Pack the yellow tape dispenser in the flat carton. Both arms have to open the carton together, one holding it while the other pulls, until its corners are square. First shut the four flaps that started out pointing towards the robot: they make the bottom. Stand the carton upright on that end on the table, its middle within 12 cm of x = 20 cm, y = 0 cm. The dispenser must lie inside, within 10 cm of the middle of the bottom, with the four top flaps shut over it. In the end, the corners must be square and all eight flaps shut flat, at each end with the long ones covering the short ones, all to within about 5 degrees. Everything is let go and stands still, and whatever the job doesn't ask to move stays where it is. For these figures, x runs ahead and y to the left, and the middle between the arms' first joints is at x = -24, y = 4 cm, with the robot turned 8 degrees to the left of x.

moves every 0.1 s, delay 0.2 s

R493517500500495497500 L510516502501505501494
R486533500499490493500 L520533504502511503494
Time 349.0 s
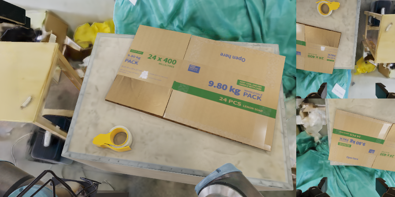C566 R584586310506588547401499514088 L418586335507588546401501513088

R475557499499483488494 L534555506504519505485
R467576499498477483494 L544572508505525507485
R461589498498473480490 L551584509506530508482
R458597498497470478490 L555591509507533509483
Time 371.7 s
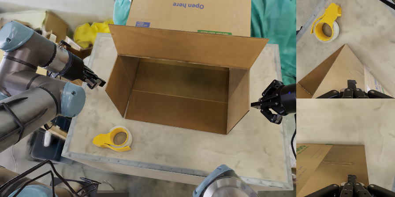C566 R569664312463590523477515404000 L446665338542590506443521579000

R509560542503499511500 L510489541516527493500
R511570549503499513500 L512487549519532491500
R511577552503499514500 L513485554521536490500
R512580554503499514500 L514485555521537490500
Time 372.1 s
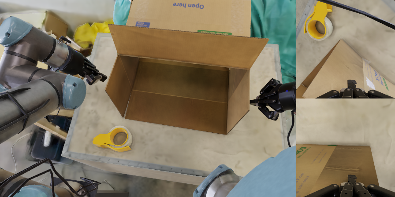C566 R572675320457587524476515404000 L448663345548587507459515590000

R512583555504499514500 L514485555521537490500
R510578552503499514500 L515487550520534491500
R508573548503499513500 L515488546518531492500
R497556538502499510500 L519490534514523494500
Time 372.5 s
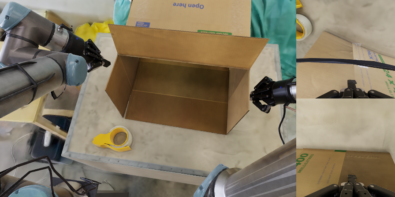C566 R575694333447581526475515404000 L452660358557582505489501599000

R488541529502499507500 L522492524510517495500
R486526519501499504500 L520495514506510497500
R488515511 L517497507504506498500
R492508506 L514498503502503499500
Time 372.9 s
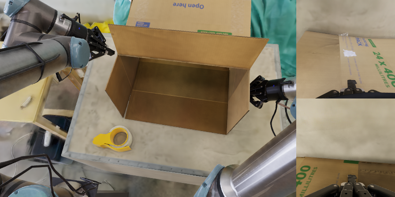C566 R575706341441576527475515404000 L455658365562578503507491599000

R495504502 L512498501
R497502501 L510498500
L509499500
L507499500
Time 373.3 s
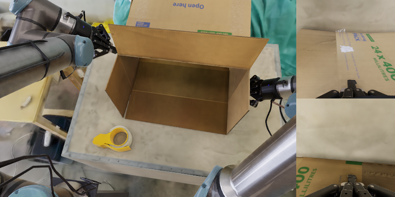C566 R573708343440575527475515404000 L459657366563578503510488599000

L504500500
R511496489 L491501494499498501500
R521492478500501499500 L479502488498496501500
R518473464499501495500 L474504475493488503500
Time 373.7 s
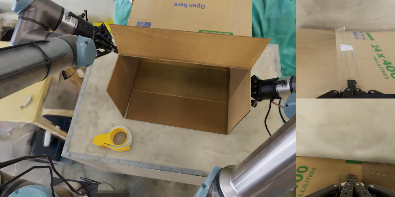C566 R573709344440575527475515404000 L461657366563577503510488599000

R511454454498501492500 L473507464489481505500
R501438448498501489500 L477510454484473507500
R494428444497501487500 L482512448481467509500
R489424443497501486500 L485513445480464510500
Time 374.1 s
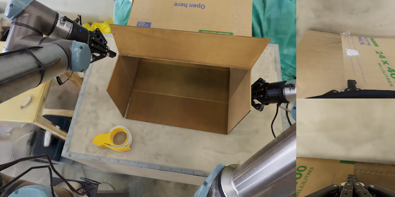C566 R576701335443578527475515404000 L455658360561579504500495600000

R487422442497501485500 L488513443479462510500
R486423443497501485500 L489513445480463510500
R486424443497501486500 L490513447481464510500
R488435451497501488500 L491511454484469508500
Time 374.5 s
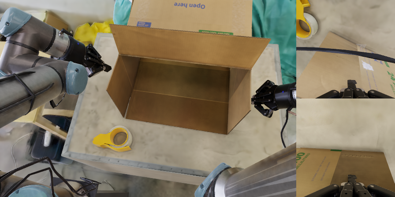C566 R574683322453585525476515404000 L451661346552585507470511595000

R489446458497501490500 L492509461486474507500
R492463471498501493500 L494507473490482505500
R495477481499501495500 L496504483494489503500
R497488489 L498502491497494502500
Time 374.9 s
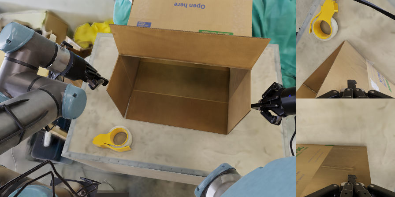C566 R571667311462589523477515404000 L449664336544589507447520583000

R499494494 L499501495498497501500
R499498496 L500501498
R500499498
hold
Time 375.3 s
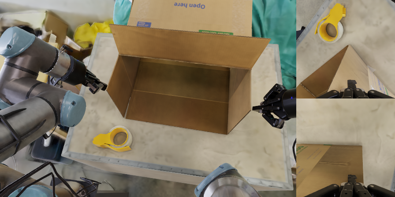C566 R570664309464590523477516404000 L448664333543590507443521579000

hold
hold
hold
hold
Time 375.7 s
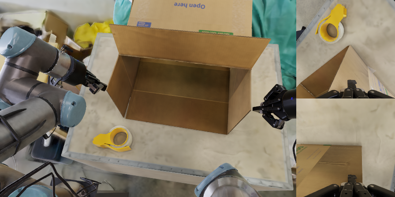C566 R570664308464590523477516404000 L448665333542590507442521579000

R491501502 L508499498
R482501504 L515500496501500500500
R467501508505500500500 L529499494506499499500
R455500511511501498500 L540499493510498498500
R444500519518503496500 L551499495516496497500
R436500526524505495500 L558498498520495497500
R438501534527505494500 L563498505524494496500
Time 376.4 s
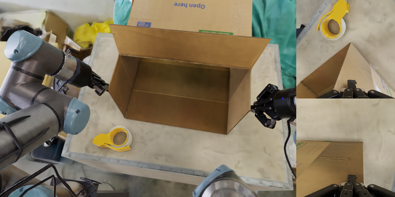C566 R564665310465590526476519405000 L454665332543590510442519579000

R441500539528506494500 L565497511527494496500
R450499542527505494500 L563497521528494496500
R457499544525505494500 L561497528529494496500
R465498547524505494500 L555497536528494496500
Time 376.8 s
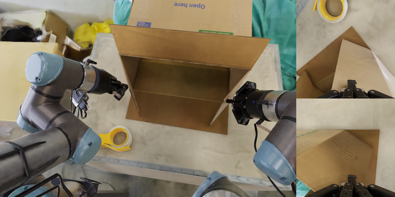C566 R549666319473583548474542413000 L471665334544584531438503579000

R471497550523505494500 L550498541527494497500
R478496548521504494500 L541500541523494497500
R484496545518504495500 L532501540520495498500
R490496540514503496500 L524501535515496498500
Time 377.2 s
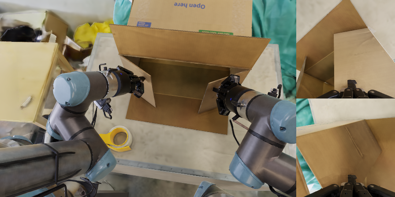C566 R541665331479574565473559424000 L484664342544573552435487575000

R495496537511502497500 L518502531511497499500
R497497527507502498500 L511501522507498499500
R498498518504501499500 L507501514504499500500
R499499510 L504500508
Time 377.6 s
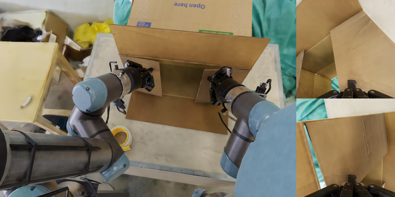C566 R539665339483567572474568431000 L489665350543567561432480571000

R499499505 L502500505
R499499503 L501499503
R500499502
hold
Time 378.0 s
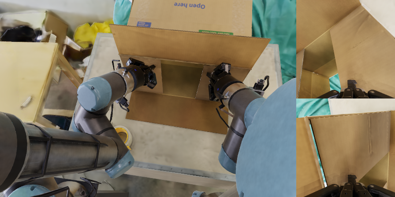C566 R539664343484565574473569433000 L490665352543565563432478570000

hold
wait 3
R500490486 L486501488
R501480472 L473501476
R501470466496499501500 L454504475499506498500
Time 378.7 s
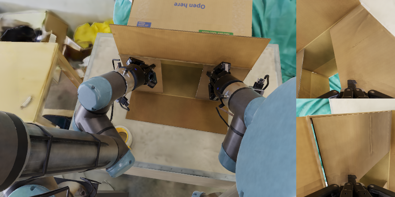C566 R539664343484565574474570433000 L490665353543565563432478570000

R501464464492499501500 L440507477498512496500
R499461470487498502500 L434511488497518494500
R498460476483497503500 L432513498496522493500
R497456482478496504500 L432514505496525492500
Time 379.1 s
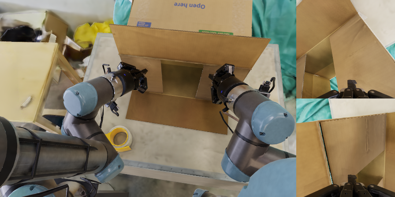C566 R539657336483568571474567430000 L479666348547565560435480574000

R496453486474495504500 L431514510496527491500
R495448487470495505500 L429514514496528490500
R494443487467494505500 L427515516496529490500
R494434489464494506500 L435512514496525491500
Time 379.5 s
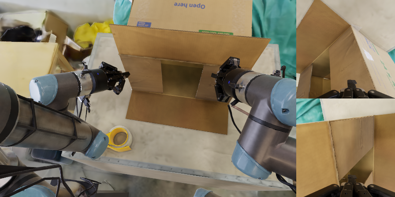C566 R539648333479578559474554420000 L465670349560565547449486585000

R494426491461493506500 L445509512497521491500
R496415500463494504500 L462505508498514493500
R499407510466494503500 L476502505499509495500
R504413531474496501500 L487501503499505497500
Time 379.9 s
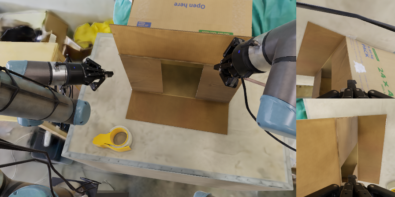C566 R538633331472590534476528407000 L449674353573562530468492594000

R508421551481497499500 L494500501
R509461557488498499500 L497500501
R510498559493499499500
R507527542496499499500
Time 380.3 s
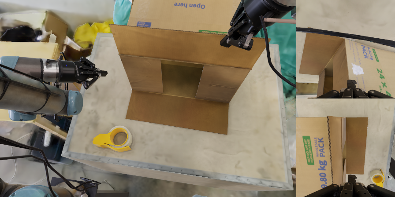C566 R539613337470595511480504402000 L445674354576560525473493596000

R504543526
R500538505
R497530488
R495519476501501501500
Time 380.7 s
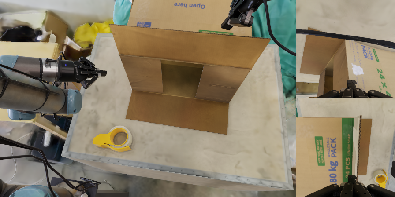C566 R541616349470595506481500402000 L445674354576560525474494596000

R494511468503501501500
R492511454508501502500
R490514443512502504500
R488524436515502504500
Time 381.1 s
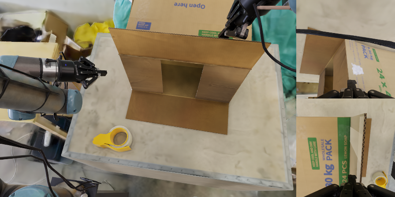C566 R540621344470595507480501402000 L445674354576559525474494596000

R487534431517503505500
R488547435516502503500
R488558439513502502500
R490568450511502501500
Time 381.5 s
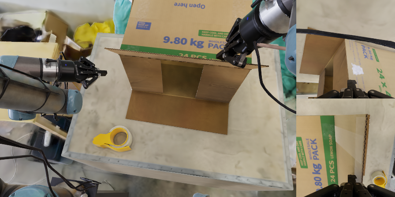C566 R537625330467593518478511403000 L445674354576560525474494596000

R492576460509502500500
R495581474508502499500
R497585486508502499500
R500582500512502498500
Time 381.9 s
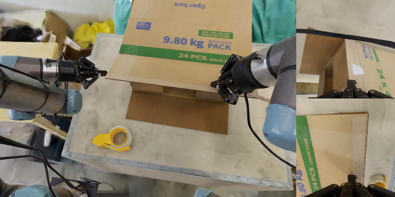C566 R534643316467590529477522405000 L445674354576560525474494596000

R502578510515503498500
R503568518518503498500
R504559523519504498500
R504549527520504498500
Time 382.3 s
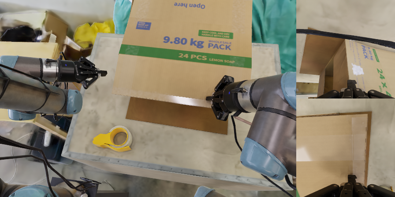C566 R535662318469587539475532408000 L445674354576560525474494596000

R505542530519504498500
R505535533519504497500
R506531535519504497500
R505525534517504497500
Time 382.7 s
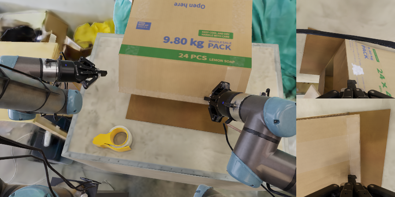C566 R536673324472581552474545415000 L445674354576560525474494596000

R505520533514503498500
R504515530511502498500
R504511529508502499500
R519508511505501500500
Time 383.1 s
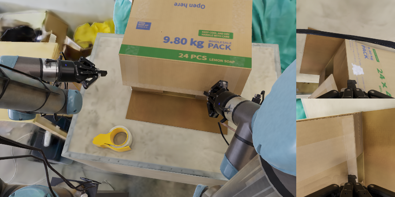C566 R538679332476573563472558423000 L445674354576560525474494596001

R535506493
R550506483498498504500
R560507478494496508500
R563507481492495511500
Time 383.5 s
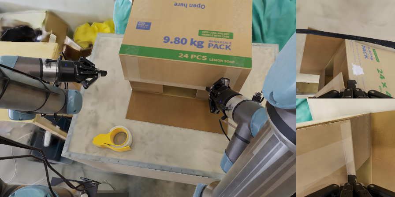C566 R543682336476570567472561426000 L445674354576560525474494596001

R563507485490494514500
R563507488489493516500
R565507490489492517500
R567512499483491520500 L505512512496504499500
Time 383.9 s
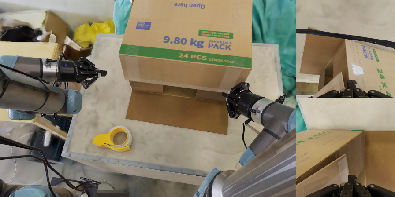C566 R558684331467573560470553420000 L445674354576560525474494596001

R569517507478491522500 L510523525492508499500
R557525529469491521500 L517540543485513497500
R543533547461492520500 L522552557480518496500
R529538562456492518500 L525559566476521496500
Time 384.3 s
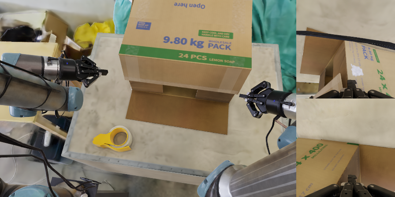C566 R572687331453573549469538413000 L446676356577560521476496597001

R519542571454493516500 L527563570474522495500
R513542574454493514500 L527563570474523495500
R510542573455493513500 L527563569474523495500
R507539568458493511500 L526558564476521495500
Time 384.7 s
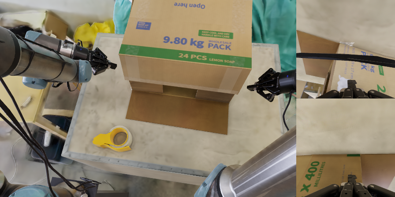C566 R582696344438576520472502404000 L451689372580560497492515599001

R505537563461494510500 L525554558478519496500
R498533551469495508500 L525545544483515497500
R492529541476496506500 L525538531487511497500
R483525528484497504500 L527530516492507498500
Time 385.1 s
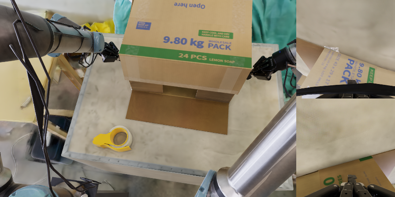C566 R585705361430571490479466408000 L458704388579554472510534593001

R476523519490498502500 L529525506495504499500
R479516511495499501500 L523518501497502499500
R484511506 L516512499
R490506503 L509507499
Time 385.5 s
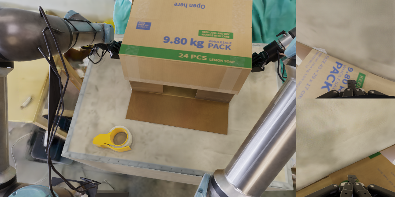C566 R582712369427565478483451414000 L464711393578550462517541589001

R495504501 L505504499
R497502500 L502503499
R498502500 L501502499
R499501499 L501502499
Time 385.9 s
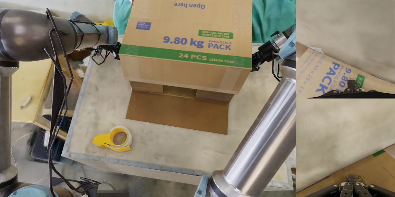C566 R579714371427565477483450415000 L467713393578549461518542589001

hold
hold
hold
hold
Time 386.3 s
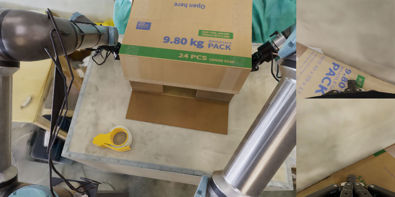C566 R578714371427565477483450415000 L467714393578549461518542589001

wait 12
R496500502 L506499499
R495500502 L507499499
R495500502 L507499499
R495500501 L507499500
R496498502501500500500 L506498501502500500500
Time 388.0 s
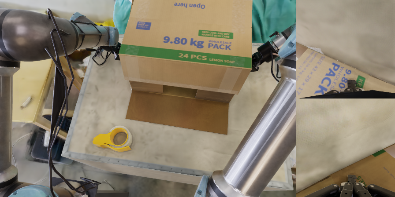C566 R578714371427564477483450415000 L468714393578549461518543589001

R496497502502500500500 L506496502503500500500
R497492505506500499500 L507491504507500499500
R498487507510500499500 L508485507510500498500
R499481511515500498500 L510479510516500497500
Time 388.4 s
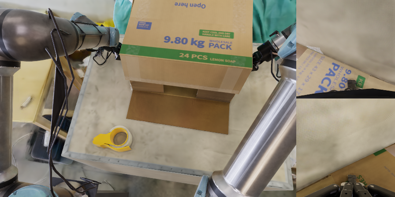C566 R578713371428565478483451414000 L468714393578550462518541589000

R501476513520500498500 L512474513520501496500
R503473517523500497500 L513470517523501495500
R504471520525500497500 L514468520525501495500
R505471523526500496500 L515468523526501494500
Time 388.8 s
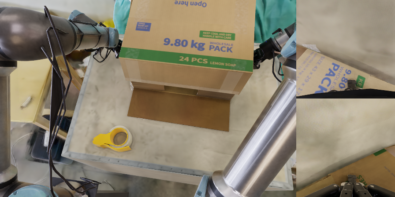C566 R579709373429569485482462410000 L469710395579553467518531593000

R506471525526500496500 L516469524527501494500
R506472525527500496500 L516470525527500494500
R507473525527500496500 L516470525527500494500
R506475524527500496500 L515472524527500494500
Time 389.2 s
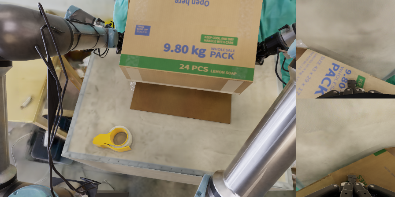C566 R582703379432574500481482404000 L472703401581555479520509598000

R506476523527500496500 L515473523527501494500
R506478521527500496500 L515475520527501494500
R506479520527500496500 L514476518527501494500
R505480515527500496500 L514478513527501494500
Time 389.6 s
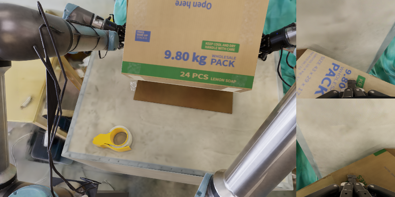C566 R584696385436575517480505402000 L474697407583555491519486597000

R504482510527500496500 L513480509527501494500
R503484503527499496500 L512483502527501494500
R501485497527499496500 L510485496527501495500
R500487490526499496500 L509487489526501495500
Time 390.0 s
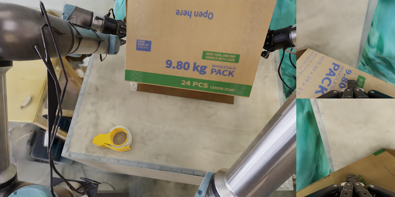C566 R587692389439572534481528406000 L477692411586551503518464591000

R499489485526499496500 L508489483525501495500
R497492486520500497500 L506493483520501496500
R496494483519500497500 L505495481518501496500
R496496481518500497500 L505496479517501496500
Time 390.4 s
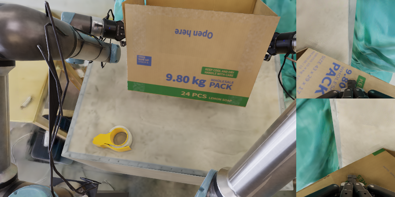C566 R588688387442564550483551416000 L478688409588545515516442580000

R496497480517500497500 L504497478517501496500
R495498479517499498500 L504498477516501496500
R495498480516499498500 L504499478516501497500
R495499481514499498500 L504500479514501497500
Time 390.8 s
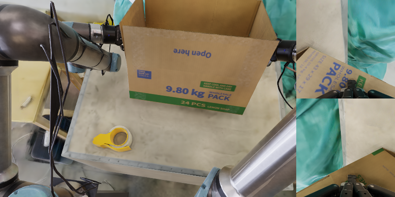C566 R588687383444558559485563424000 L478687405589540521514430570000

R495501482513500499500 L504500481513501497500
R495501486510500499500 L504500484510501498500
R495502487509500499500 L503501486509501498500
R494502488508499500500 L503501487508501498500
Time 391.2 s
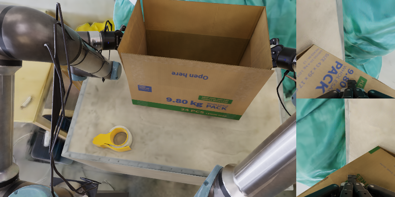C566 R588686379446552566487572432000 L478687401590535525513422562000

R494503488508499500500 L503502487508501498500
R494503489508499500500 L503502487508501498500
R495503489507499500500 L503502488507501498500
R495503490507500500500 L503502489507501499500
